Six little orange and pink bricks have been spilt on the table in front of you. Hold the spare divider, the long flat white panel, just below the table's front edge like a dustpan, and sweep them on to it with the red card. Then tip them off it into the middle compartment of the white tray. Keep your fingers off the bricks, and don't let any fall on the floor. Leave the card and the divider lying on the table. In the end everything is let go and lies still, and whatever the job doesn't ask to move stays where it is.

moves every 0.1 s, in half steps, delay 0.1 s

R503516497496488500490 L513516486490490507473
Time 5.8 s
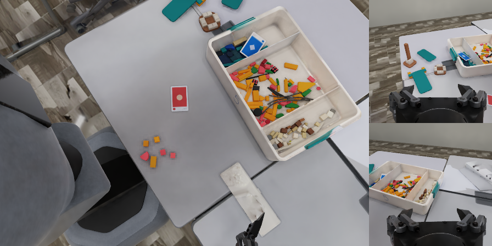C576 R548623234553556564577501436090e425582154 L455624371577558527532501405090e333575290

R509530495491478500490 L525530469478482514474
R514540489488474501493 L543528454474480514481e479480605
R514540489491474500500e576472444 L544528456476480513500e460426686
R514542489489474500500e578470449 L534546445473482521500e481432707
R508546486488474503500 L532552438468480523500e523482683
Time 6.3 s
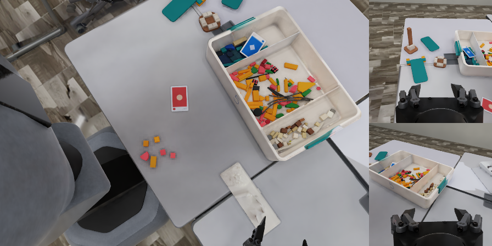C576 R550630233540560569588496452081e438579145 L461630367565570528549489414064e332574307

R509544489488472503500 L535548441470480524500e555532646
R514540489488474501500 L538538449474480519500e575568606
R514540489491474500500 L542532455476482515500
R512540488491474500500 L540534459474480514500
R515542487488474501500 L541534462474480514500e593560571
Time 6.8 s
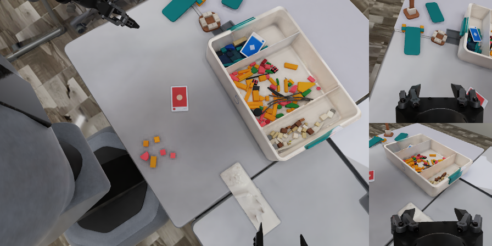C576 R552640231522567571597494476081e457574137 L468641354545587519568480430064e345582337

R514542489488474501500 L542534460476478515500e593544575
R514540489488474501500 L537536466477480518500
R512540488488472501500 L540536461476480515500
R514540489489472500500 L541536463476478515500e587518555
R514540489489474500500 L538536460473478516500e584478591
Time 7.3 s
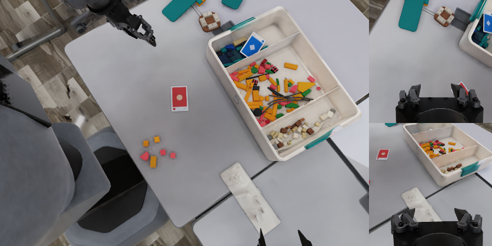C576 R554649229504574567600493501081e476569135 L477650344530595505584477451064e368597348

R512540488488474501500 L531538475478480519500
R514540489488474501500 L532540468477478518500
R515540487488474501500 L533538465475478517500e574494540
R515540487488474501500 L533538466477478518500e572496530
R517538488489474500500 L534538469477478518500
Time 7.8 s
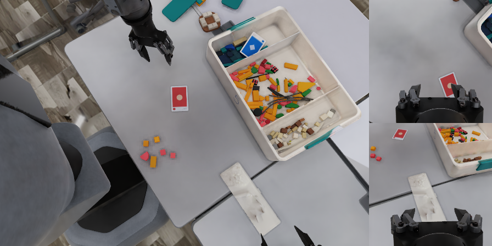C576 R556659227488580559597495525081e494566138 L485659334515598487595482474064e387594362

R516538490489474500500 L533540465475478517500
R515536491491476500500 L530536467477478518500e556510503
R513528495493480501500 L525530474482482516500e548498511
R511522496493484501500e531512523 L523524482486486511500
R510512498496492500500e526494512 L512516488491492505500
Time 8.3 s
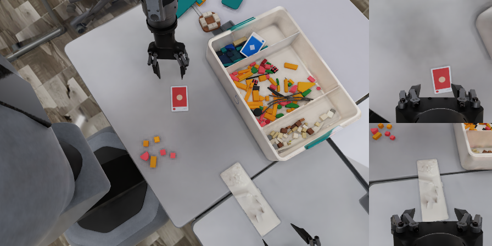C576 R559668225476584549589499545081e504572145 L492667326506595470600492494064e400597364

R507510494496492498500 L509514491493494506500e517492512
R506512496498492499500 L509512489490492507500e520488514
R505512498497492501500 L510514493493492506500
R503510497497494501500e518496508 L507512494496494505500
R505506498498494499500e520486505 L508508488494496504500
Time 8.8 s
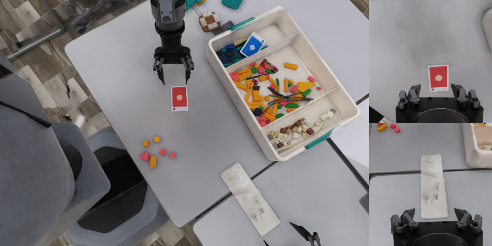C576 R559671224473585545585500552081e508573148 L495671323503593464600497501064e404597364

R507506494 L507506490494496504500
R505508498497496501500 L508508493494496504500
R505508498497494501500 L508506493494494504500e512498503
R502504501e514490504 L506504496e508496506
Re512484499
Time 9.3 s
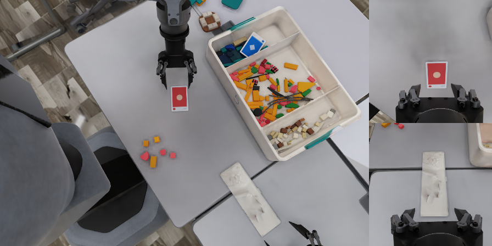C576 R560673224470586542583501556081e511573150 L497672320502591459600500504064e407598363

R502500495
hold
R504498500
hold
hold
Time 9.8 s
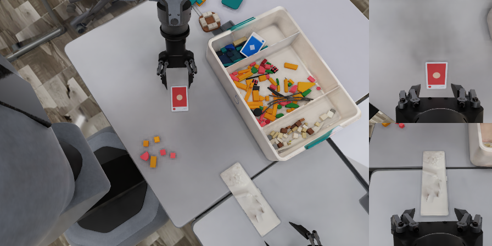C576 R560673224470586542583501556081e512571150 L497672321502591459600500505064e407597364

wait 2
R496514505 L501514503
R494530508 L503528503
R490538513500502500500 L503538503500502500500
R492534512 L502536501
R496522505 L500524500
R494520504e505498502 L502518496
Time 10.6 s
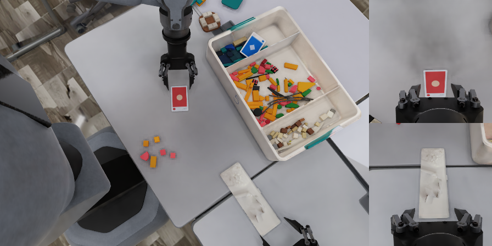C576 R559679226471586542583501555081e512575151 L498679322502591459600500505064e408598363

R497518507e507496503 L502518495
R494518504 L499518493
R497514503 L499514493
R498512505 L500512491
R497512507 L500512489
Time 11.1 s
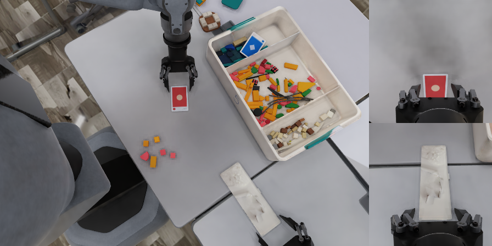C576 R558683227471586542583501555081e513575152 L498682322502591459600500505064e409599362

R498508505 L499508493
R498506504 L499506493
R499506502 L501506494
R499508502 L501508494
R499508502e506494501 L501508494
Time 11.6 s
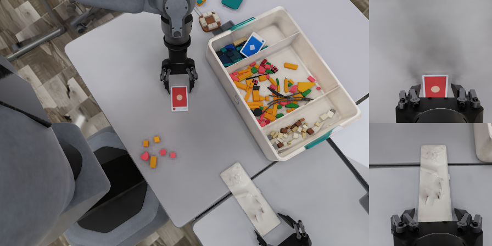C576 R557685228471586542583501555081e513576153 L498684321502591459600500505064e409600361

R499506502e506492501 L498504495
L498504495e500510489
L498504495e500510489
L498504495
L497504497
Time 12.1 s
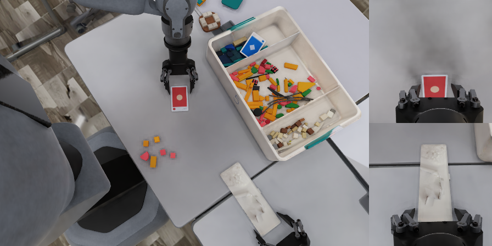C576 R557685228471586542583501555081e514576153 L498684321502591459600500505064e409601360

L497504497
L497504497
L497504497
L497504497
R500498500500502500495 L497502497500502500495
R500498500500502500495 L497500497500502500495
R498498499500500500492 L497500497500502500492
R497500501500500500492 L497500497500500500492
R497500501500500500492 L496500498499500502492
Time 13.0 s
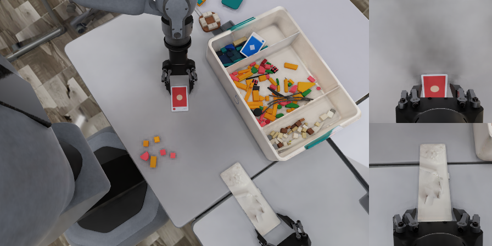C576 R558685228471586542584501555074e514575153 L498684321502591459600499504057e409601360

R497500501500500500492 L498500499499500502492
R497502501500500500492 L498502499502500501492
R497502501500500500492 L498502499502500501492
R497502501500500500495 L498502499500500500495
R497502501500500500495 L498502499500500500495
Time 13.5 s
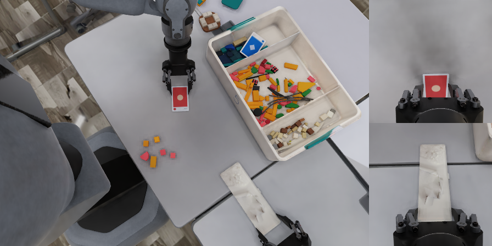C576 R558685228472586542584501555068e514575153 L498684320502591459600500504051e409601360

R497502501500500500506 L498502499500500500506
R481478503500500500490 L493490497500500500490
R465454504 L487480494
R446458508 L490476489503508499490
R433476513 L499478482503516497490
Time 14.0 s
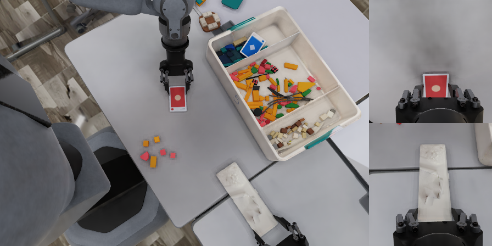C576 R554680228472586542584501554068e513570149 L496683320501592460600500503051e408601360

R422490513 L502480481504518495490
R423492511 L505484480506518496490
R423494511 L505490480506518496490
R418496511 L508490477505520494490
R418496511 L507492479507520494490e524484515
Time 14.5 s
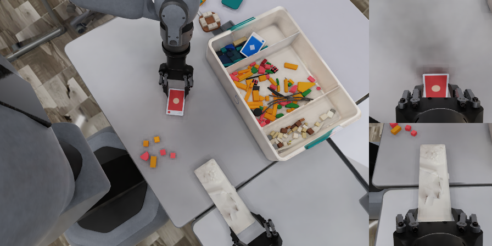C576 R536678230473586542584500554068e510560143 L495680316498594465599498489051e411600361

R418496511 L507490479506520496490e529480519
R418496511e490480489 L506490483506520496490
R418498511e489484491 L506492483506520496490
R420496512 L505492478506520496490
R423496511 L505492478507520494490e530480516
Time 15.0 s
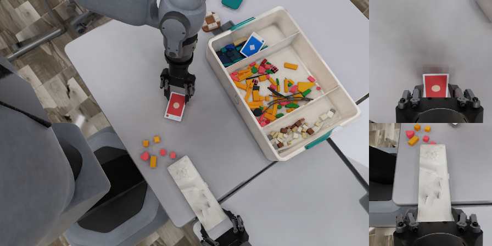C576 R518679232472586542584500554068e508554140 L496679312495596471596497472051e416598363

R419496510 L507492479507520494490e532474521
R417496509501496503490 L505490485506520496490
R419496510 L506492483506520496490
R421496510 L505492478506520496490
R419496510 L505492478506520496490e536476512
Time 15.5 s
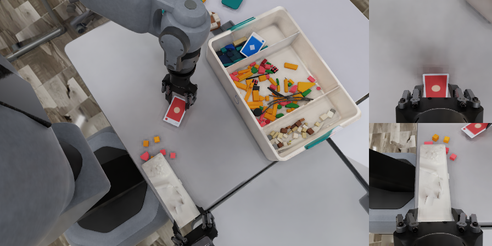C576 R500679235472586542583500555068e507551139 L497678308494597478590496456051e423594365

R419496510 L506490481506520496490e540470518
R418496511 L505490485507520494490
R417496513 L505492480507520494490
R422494513 L504492477506520496490e537478506
R448494509 L505492485503512497490e536470512
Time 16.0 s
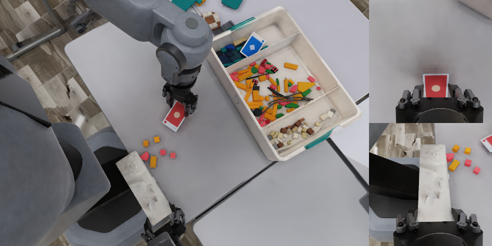C576 R481679236472586542583500556068e505553138 L497678304494599485581496441051e430591366

R462504507 L505492489503514497490
R469516506 L504494486505518498490
R463516505 L505494480506518496490
R479512502 L505494485503510497490e534472507
R491514500 L502494486503514497490e540466509
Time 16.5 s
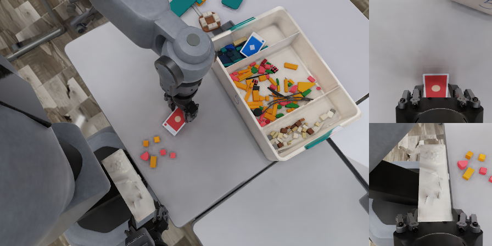C576 R472681238471586542583501556068e501557138 L498677300494599489573497432051e437587367

R497518501e481518498 L507492490506520496490
R499516502e481518498 L505492480506520496490
R500508500 L504494486503510497490
R501508498 L503494488503510497490e531470503
R500510500 L504494491503512497490e540464505
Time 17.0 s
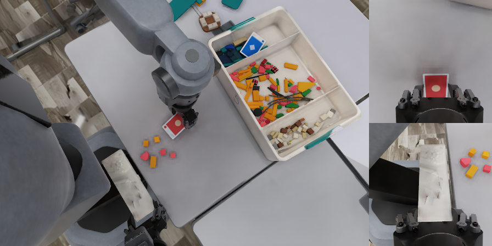C576 R471684238471586542583501556068e498561137 L498676297495600494565498424051e443584367

R499512502 L505492489505514498490
R499512502 L503494488505512498490
R501510503 L501494487503512497490
R502504501 L501494492501506498490e519478502
L502496496e516480503
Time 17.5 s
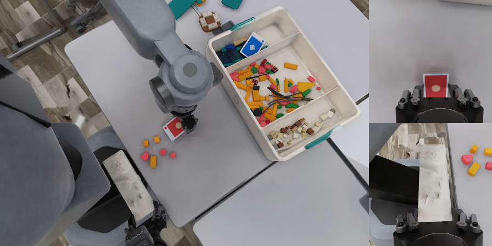C576 R471687238471586542583501556068e497563138 L499676295497600498557500418051e450579366

L504496502
hold
L501496498
L501496498
hold
hold
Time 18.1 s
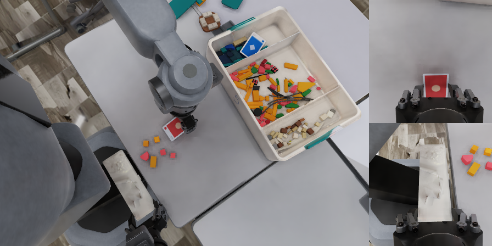C576 R471687238471586542583501556068e497563138 L499675295497600498557500418051e451577367

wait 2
R500500504 L492508499
R502500510 L485516495
R503500512 L470518489
R501500512 L461518485499502502490e502496501
R501500512 L453510477e506494501
R501500512 L452504476
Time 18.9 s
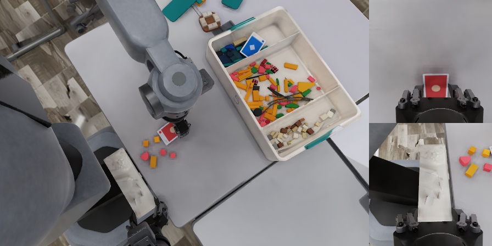C576 R472687240471586542583501556068e497565138 L494678292497600497557499418051e451578367

R501500507 L449500466
L448502465
L448502464
L449502466e515498491
L466500478e522486495
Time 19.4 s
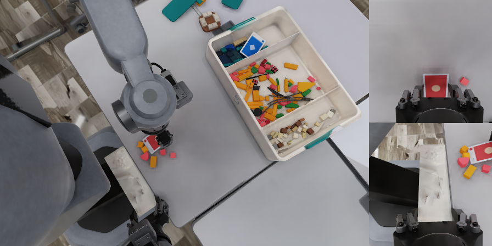C576 R472687241471586542583501556068e496566138 L482678285497600498557500418051e450579366

L472500483
L474500484
L468502479
L478502486e517492492
L482502487e521488492
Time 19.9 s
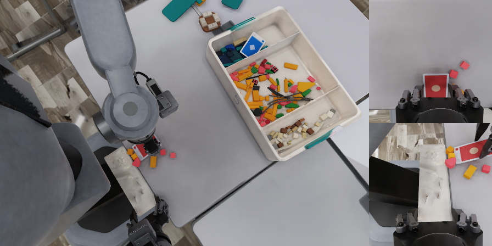C576 R472687241471586542583501556068e496566138 L475678280497600497557500418051e453578365

L486500492
L484500491
L488500492
L492502494
L492502494e513494495
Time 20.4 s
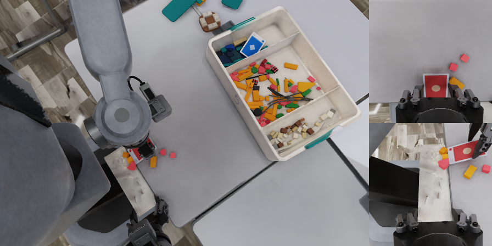C576 R472687241471586542583501556068e496566138 L473678278497600498556500417051e456577364

L490502493e514494493
L487502494
L491502496
L495500496
hold
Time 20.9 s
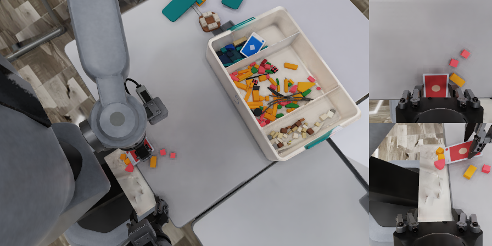C576 R472687241471586542583501556068e496566138 L471678277497600498556500417051e457576363

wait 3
L517488510
L536474523
L565476527
L575488523
L581496521
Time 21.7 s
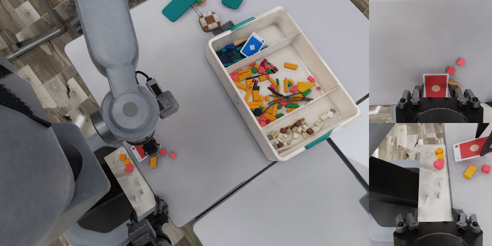C576 R472687241471586542583501556068e496566138 L478675280496600497556500417051e458573364

L581496519
L582498517e507506490
L582498517e506512487
L552500510
L552502512
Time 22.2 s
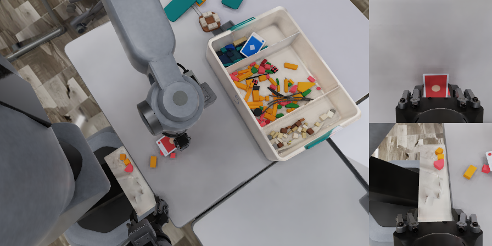C576 R472687241471586542583501556068e496566138 L496674284497600498556500417051e461573362

L561506515
L555502514
L535506509e498516490
L524514506e494524489
L504518495
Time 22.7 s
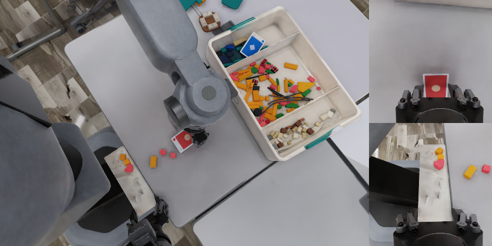C576 R472687241471586542583501556068e496566138 L506675286497600498556500417051e463574360

L488518488
L468512474
L455504469
L449500466
L451500467
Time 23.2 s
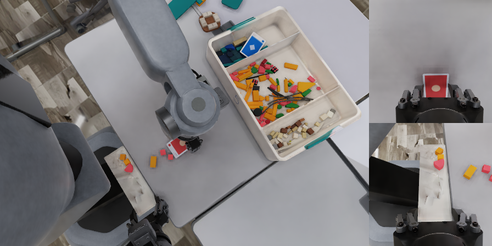C576 R472687241471586542583501556068e496566138 L501678282497600498557500418051e461578358

L451500467
L451500467
L449500466
L451500467
L469500477
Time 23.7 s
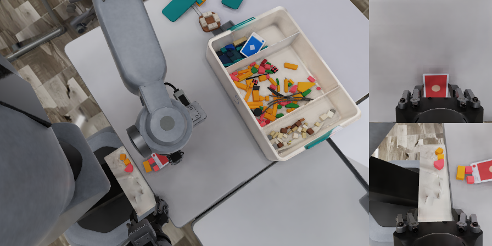C576 R472687241471586542583501556068e496566138 L489678274497600498557500418051e460581357

L473500481
L474500484
L470500480
L480500486e514492493
L484500491e516490494
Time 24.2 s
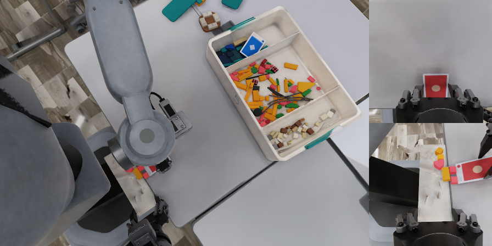C576 R472687241471586542583501556068e496566138 L482678269497600497556500417051e460583355

L490500493
L488500492
L488500492
L488502492
L488502492
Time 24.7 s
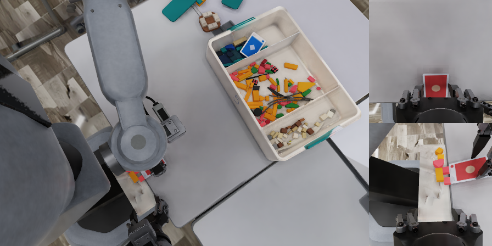C576 R472687241471586542583501556068e496566138 L479678268497600498556500417051e462582354

L488500492e510496493
L492500494e511492494
hold
hold
hold
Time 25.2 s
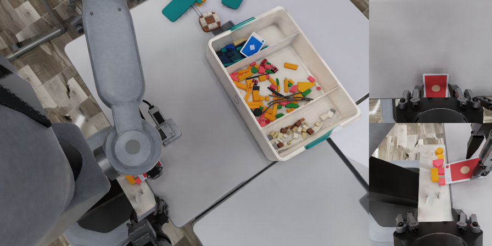C576 R472687241471586542583501556068e496566138 L477678266497600498556500417051e463581354

hold
L514496517
L529492533
L526492558499492502490
L516494571494486504490
L506498555496488505490
L494500552494486504490
